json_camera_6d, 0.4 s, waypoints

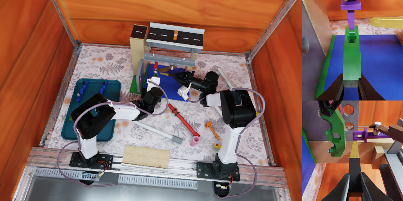R 125 -131 961, -91 -38 18, 0 -44 -90, 14. L 16 -82 980, 16 -64 75, 98 17 -7, 18. Camera 940, 2 -47 -88
{"right": {"position": [0.125, -0.131, 0.961], "rotation": [-0.419, 0.814, -0.403, 0.002, -0.443, -0.897], "gripper": 0.014}, "left": {"position": [0.016, -0.082, 0.980], "rotation": [0.087, -0.752, -0.653, 0.983, 0.172, -0.066], "gripper": 0.018}}

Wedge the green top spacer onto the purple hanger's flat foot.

{"right": {"position": [0.125, -0.133, 0.956], "rotation": [-0.420, 0.816, -0.396, 0.004, -0.435, -0.901], "gripper": 0.000}, "left": {"position": [0.017, -0.086, 0.974], "rotation": [0.077, -0.741, -0.667, 0.983, 0.170, -0.075], "gripper": 0.000}}
